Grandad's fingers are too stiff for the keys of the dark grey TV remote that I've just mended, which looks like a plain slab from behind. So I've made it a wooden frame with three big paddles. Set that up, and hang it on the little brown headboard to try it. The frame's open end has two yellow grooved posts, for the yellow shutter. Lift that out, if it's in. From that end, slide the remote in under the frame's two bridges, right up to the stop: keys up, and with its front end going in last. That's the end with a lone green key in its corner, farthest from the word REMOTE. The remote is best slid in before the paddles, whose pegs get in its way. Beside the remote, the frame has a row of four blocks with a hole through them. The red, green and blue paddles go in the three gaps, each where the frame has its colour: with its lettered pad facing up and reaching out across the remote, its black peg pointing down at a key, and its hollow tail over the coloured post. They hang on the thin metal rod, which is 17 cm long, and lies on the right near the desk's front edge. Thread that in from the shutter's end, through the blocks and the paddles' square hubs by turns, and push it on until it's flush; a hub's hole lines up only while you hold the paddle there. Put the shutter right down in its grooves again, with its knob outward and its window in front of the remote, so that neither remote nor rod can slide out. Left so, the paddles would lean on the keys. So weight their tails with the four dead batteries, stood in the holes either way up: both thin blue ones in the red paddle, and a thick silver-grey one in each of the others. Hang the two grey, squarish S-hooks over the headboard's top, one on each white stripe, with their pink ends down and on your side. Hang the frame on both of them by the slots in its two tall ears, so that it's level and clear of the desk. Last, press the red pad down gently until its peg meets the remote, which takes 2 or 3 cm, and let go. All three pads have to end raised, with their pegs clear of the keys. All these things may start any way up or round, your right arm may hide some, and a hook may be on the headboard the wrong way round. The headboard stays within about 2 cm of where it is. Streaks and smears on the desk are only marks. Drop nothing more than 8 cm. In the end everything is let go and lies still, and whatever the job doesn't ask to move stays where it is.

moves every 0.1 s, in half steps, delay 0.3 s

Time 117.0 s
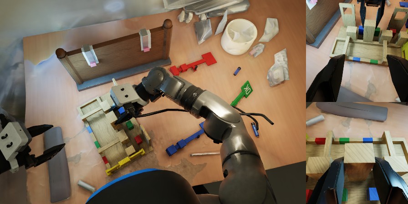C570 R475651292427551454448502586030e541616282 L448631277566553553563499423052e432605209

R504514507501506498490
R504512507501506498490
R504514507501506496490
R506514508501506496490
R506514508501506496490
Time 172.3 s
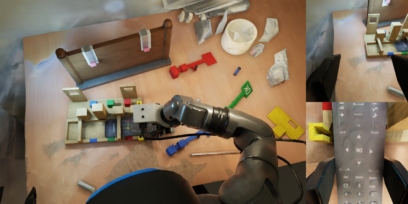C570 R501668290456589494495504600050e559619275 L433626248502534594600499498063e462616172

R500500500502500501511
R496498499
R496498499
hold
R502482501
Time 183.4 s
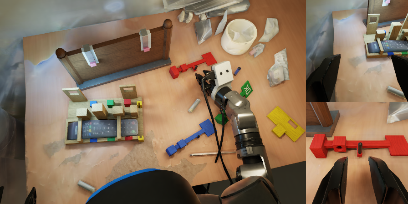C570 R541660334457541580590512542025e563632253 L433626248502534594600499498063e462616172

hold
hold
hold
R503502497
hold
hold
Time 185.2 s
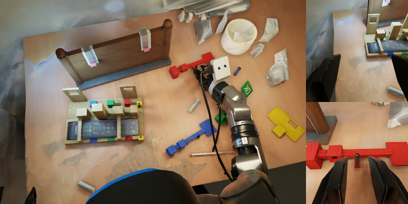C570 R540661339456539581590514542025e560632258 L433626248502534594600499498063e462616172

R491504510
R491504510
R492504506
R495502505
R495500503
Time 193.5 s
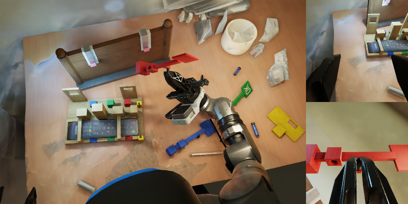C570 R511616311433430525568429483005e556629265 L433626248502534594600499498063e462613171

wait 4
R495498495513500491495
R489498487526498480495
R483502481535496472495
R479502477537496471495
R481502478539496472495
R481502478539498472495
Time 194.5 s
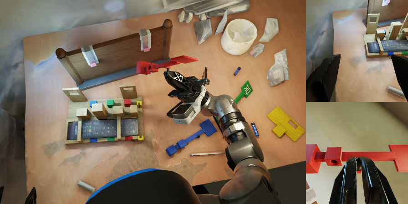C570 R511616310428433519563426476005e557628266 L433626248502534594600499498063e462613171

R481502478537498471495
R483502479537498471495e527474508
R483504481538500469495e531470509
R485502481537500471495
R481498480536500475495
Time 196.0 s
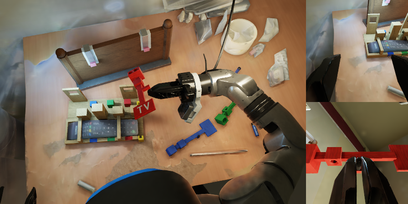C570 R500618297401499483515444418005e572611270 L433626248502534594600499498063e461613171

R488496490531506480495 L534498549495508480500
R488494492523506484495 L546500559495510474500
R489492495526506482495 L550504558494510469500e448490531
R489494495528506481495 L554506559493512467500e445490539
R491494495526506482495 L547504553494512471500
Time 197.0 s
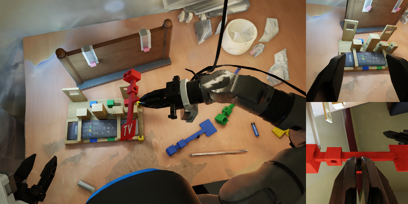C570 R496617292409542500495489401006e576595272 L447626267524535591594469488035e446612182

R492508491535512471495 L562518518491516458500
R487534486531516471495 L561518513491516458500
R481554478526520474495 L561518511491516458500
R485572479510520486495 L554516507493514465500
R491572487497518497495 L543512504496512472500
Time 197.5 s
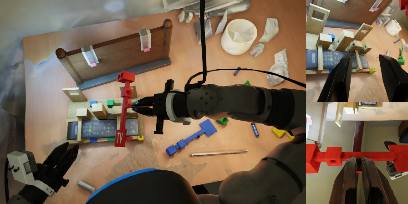C570 R491617288420556519490518402006e572592275 L461630272544529585578440480033e442615189

R492558498494516507495 L533508501498510479500
R486536504497512510495 L527504501498508485500
R488528505499508510495 L524500503499508487500e509524513
R491516508500506508495 L518498503500506492500e509522511
R495504511503506505495 L518500503498506491500
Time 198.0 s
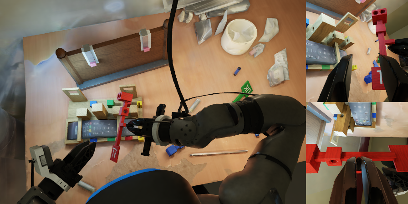C570 R489632282424561524481516403006e566602279 L469633273555522580562425478033e443620193

R497496512503504503495 L518502503500506492500
R497496510 L520500504501506490500
R497496510 L520500502501508490500
R497496510 L518498503500508492500
R497496510 L518498503500506492500
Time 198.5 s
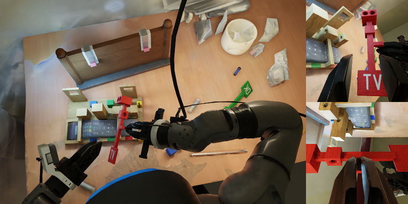C570 R488635282424560525480514403006e566606278 L472634274559518578555419478033e444623195

R498496508 L516498501500506492500e512520510
R498496508 L516496501500506492500e514522510
R498494508 L512496503501504496500
R498496508 L505496504
R498496508 L503496503
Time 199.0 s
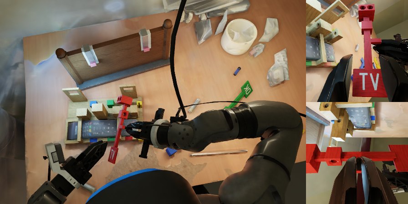C570 R488635282424560525479514403006e566606278 L476635274563515576547415477033e446626196

R497494510 L503494503
R498494508 L504494501
R498496508 L504494501
R497496510 L504494501
R497494510 L504494501
R498496508 L504494501
R498496508 L504494501
R498496508 L504494501
R498496508 L504494501
R498496508 L501494502
R498496508
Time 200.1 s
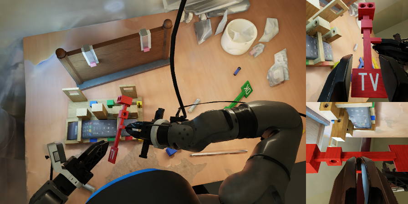C570 R488635282424560525479514403006e566606278 L476635274563515576547415477033e447627196

R498496508
R498496506
R499496504
R499498504
R499498504
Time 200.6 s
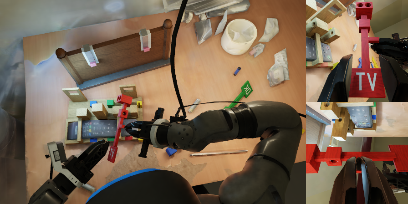C570 R488635283424559526478515404006e566606278 L476634274564514576548415476033e447628198

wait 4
L513504512498502499500
L523506521499504498500
L527510520497504497500
L523514515494502498500
L519514514
L514510510
L512508510
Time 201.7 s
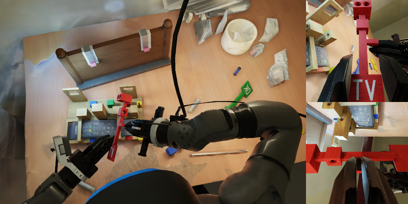C570 R488635283424559527478515404006e566606278 L479634277565514575546415475033e447629201

L512508510e517518515
L512506510e518520516
L510508509
L507506510
L509506511
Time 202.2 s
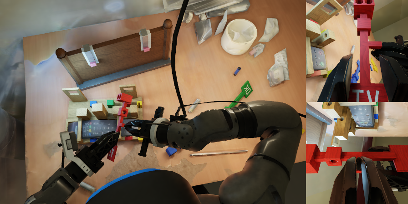C570 R488635283423559527478515404006e566606278 L483636280566514574545414476033e449632204

L511506505
L508506502
L504504499498502499468
L504504499498502499468
L504502499500502500483
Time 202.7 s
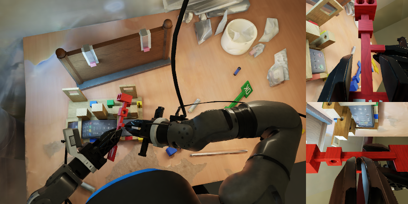C570 R488635283423559527478515404006e566606278 L483636282565515574546415476033e450634206

L504504499498502499489
L504504499498502499489
L504504499498502499489
L504504499
L504504499
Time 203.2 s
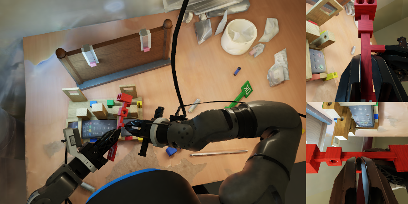C570 R488635283424559527478515404006e566606278 L483636282565514574546414476012e450634206

L504502499
L502502499
hold
hold
hold
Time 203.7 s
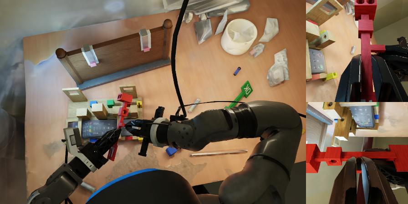C570 R488635283424559527478515404005e566606278 L484636282566515574546414476012e450634206

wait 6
R501498498502500501514
R501498498500500500513
R500500500500500500509
R503504505 L497494503
R503504505 L497494503
R505504505 L497496503
R514494502500504494500 L498496501
R524484496498504487500 L498496501
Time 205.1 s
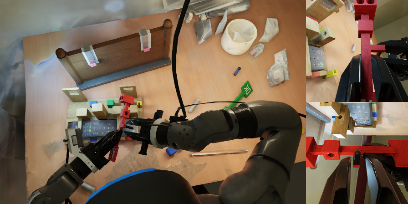C570 R487634282423558526479515403017e565605279 L484637281566516573546414477012e450634206

R534476491495506474500 L498496501
R535474487490508464500 L497496503
R528490489489506472500 L497496503
R523510492489506480500 L498496501
R516516502493506490500 L498496501
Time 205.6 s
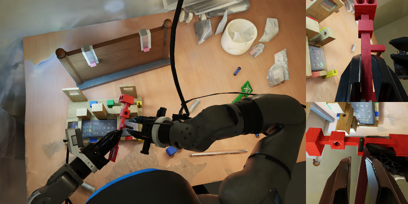C570 R490627282428564528479519404017e565600281 L484637281567516573546414477012e450634206

R509510505496504493500 L497496503
R507508506 L497494503
R507508506 L497494503
R507508506 L497494503
R507508506 L497494503
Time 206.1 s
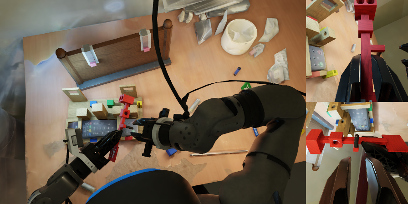C570 R492627280433570526479516403017e563596283 L484637281566516573546414477012e450634206

R507508506 L497494503
R507506506 L498496501
R507506506 L498496501
R507508506
R507508506
R507506506
R507506506e494530498
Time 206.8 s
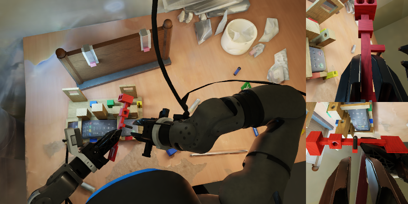C570 R492628280433570526479516403017e562598283 L484637282566515574546414477012e450634206

R507506506e484558498
R506504510e476574495
R506500514e471570492
R509502513e464566488
R509502511e474548488
R510504509
R509504507
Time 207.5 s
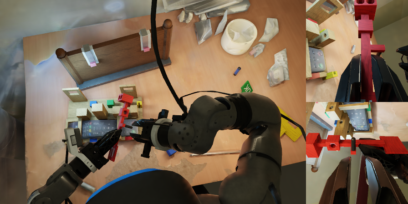C570 R491628280433570526478515403017e558608282 L484636282566515574546414477012e450634206

R508506502
R506506502
R506506502
R506508502
R506508502
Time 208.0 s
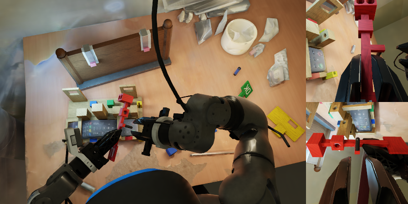C570 R492628281434570527478516404017e555613281 L484636282566515574546414477012e450634206

R504508501
R504506501
R504506501
R504506501
R504506501
R504506501
R517494499488512499506 L501506504499494516490
R532484499477524502506 L504512509499490533490
R537482494470532504500 L505516512498486543490
R536488491467534505500e557468483 L505520512498486545490
R536496491467534505500e558472477 L505520512498486545490
R535502493467534507500 L502520513498486545490
R532504490466534509500 L504520514496486545490
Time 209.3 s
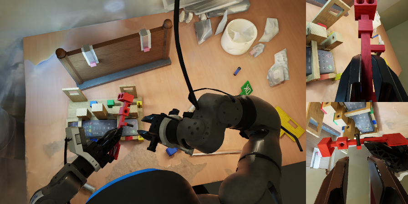C570 R498625281438573528461502408022e562610279 L484638283556529577564425481012e451634208

R533506495469536508500 L502520513495484546490
R535506495469534508500 L503520511497484547490
R537508496469534506500e544492456 L504522509497486547490
R536508498469534506500e540490455 L504520509497486547490
R534508497471534506500 L502520509495486548490
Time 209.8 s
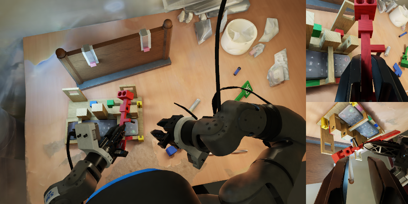C570 R506627279442577526440481422022e572608272 L485641286537545581585447490012e452635213

R533508495469534508500 L502522509495486548490
R535508495471534506500 L501522511496486549490
R537510496469534506500 L499530512496486545490
R538512496470536504500 L498536514496488543490
R538514496470536504500 L497526510498492529490
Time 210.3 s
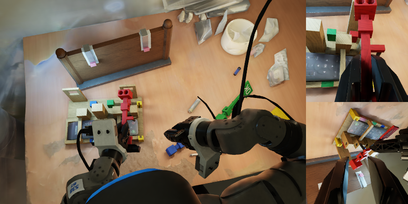C570 R514630278445580522424462447022e580608262 L485644288512555583598478501012e456637221

R538514498470536504500 L498512506499496516490
R538514496467534505500e518488453 L499502502502498507490
R539514494467534505500e518480453
R537514494467534505500
R535512495469534508500
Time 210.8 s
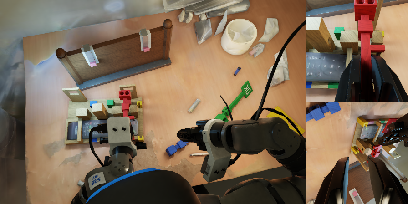C570 R522633277447583519416451480022e583610251 L485649290496558581600498506012e460638225

R537512494467534507500
R540514493467534505500
R540514493465534505500
R538516492465536505500e509474467
R538516490465536505500e509470469 Le513506498
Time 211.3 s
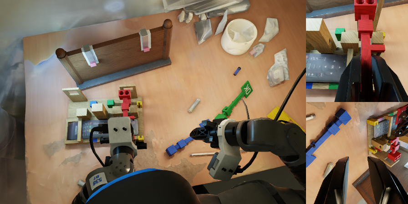C570 R530635277447584514417446514022e586608241 L485649290495557582600499507012e461638225

R538514492467536505500 Le513506498
R535512493469536508500 L496498501
R538514492467536507500 L493496502
R540516491465534507500 L498498501
R540516491465534507500
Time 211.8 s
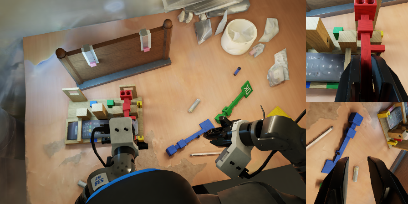C570 R538639276447585508428450548022e587604235 L486650290495557582600499507012e462639224

R539518488465536507500e504472487
R539518488465536507500e503470488
R538520490465536507500
R536522491467538507500
R539528488465536507500
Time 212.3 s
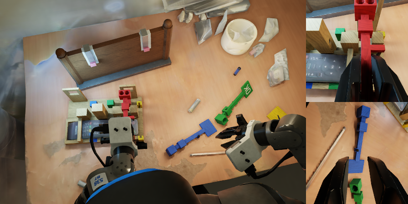C570 R546642275445583503446462575022e587602231 L485649290494557582600500507012e462639224

R539532486463536506500
R541542487463536506500 Le511504499
R537546486465536505500 Le513504498
R527534487476524504500e502494507
R520534487480518503500e502496507
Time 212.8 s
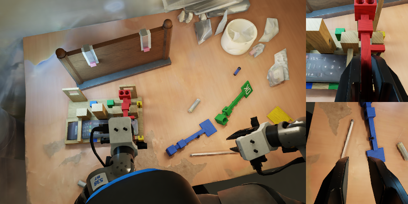C570 R554648274441581499470480593022e587600230 L485649290494557582600500507012e463639224

R516534488485512502500
R515536490487512502500
R514530487487510501500
R514526487490508499500
R512522487492506500500
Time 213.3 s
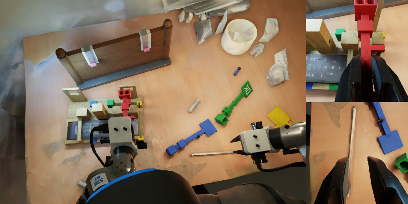C570 R558656273439579497486493599022e587602232 L485649290494557582600500507012e464640224

R512518489492506500500
R512514489494504500500
R512514489492504498500
R510514488494504498500
R510514488492504498500
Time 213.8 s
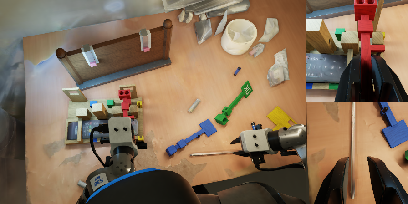C570 R560660273437578497492498600022e587605233 L485649290494557582600500507012e464640224

R510510488494504500500e503492503
R510506488
R505502489
R505500491
R505500491
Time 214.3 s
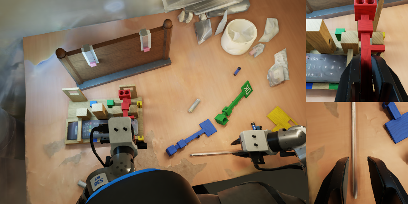C570 R561663273437578496494500600022e586606234 L485649290494557582600500507012e464640224

R505500491
R505500491
R505500491
R507500491
R505500491
R504500493
R504500493
R504500493
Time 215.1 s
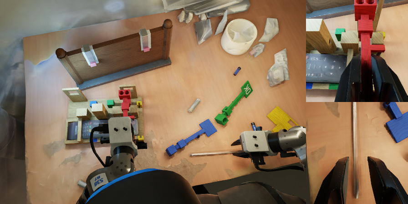C570 R561663273437578496494500600022e587605234 L485649290494557582600500507012e464640224

R504500493
R504500493
R503500497
hold
hold
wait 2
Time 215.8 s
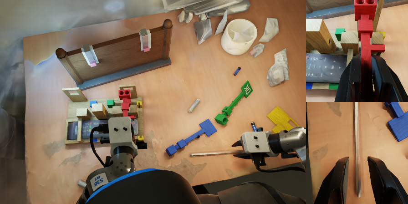C570 R561663272437578496495501600022e587605234 L485649290494557582600500507012e464640224

L500502500500500494490
L502506501499500487490
L502508501501500482490
L499508502502498480490
L495506503503498482490
L495506503503498482490
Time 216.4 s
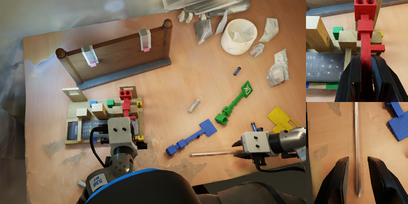C570 R561663272437578496495501600022e587605234 L486650290499557582600493506012e464640223

L495506503501498490490
L495506503
L495506503
L496506501
L494508500
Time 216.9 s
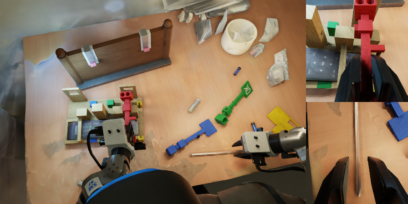C570 R561663272437578496495501600022e587605234 L486652290504557582598483507012e463640219

L494508498
L494506498
L494506498
L496506501
L496508501499498502490
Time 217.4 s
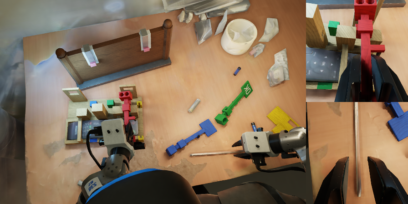C570 R561663272437578496495501600022e587605234 L486652290504556583598482507012e463640219

L498514499499500510490
L501518498499500516490
L501514498498500514490
L498514499498500514490
L500514500498500514490
